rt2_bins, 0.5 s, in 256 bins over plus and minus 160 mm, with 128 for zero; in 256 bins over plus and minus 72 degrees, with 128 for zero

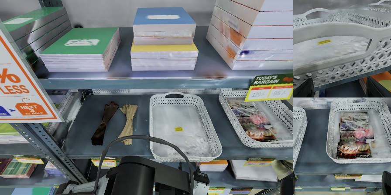R 105 -355 229, 84 3 -54, 1 -100 -4, 98. L 122 -65 23, 98 -21 -4, -21 -97 -10, 59. Camera -87 74 557, 74 2 -67, 1 -100 -2

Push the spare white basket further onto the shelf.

0 128 128 128 128 128 128 0 148 131 130 126 129 135 99
